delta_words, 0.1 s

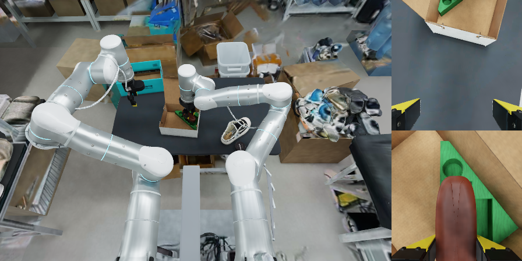R -65 1178 860, -1 100 1, 71 0 70, 43. L -409 996 857, 0 100 0, 12 0 -99, 85. Camera 1266, -2 85 53, 100 2 0

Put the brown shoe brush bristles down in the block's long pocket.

R down 10 near 2 tipaway 0 close 43 L right 0 tipaway 0 open 1
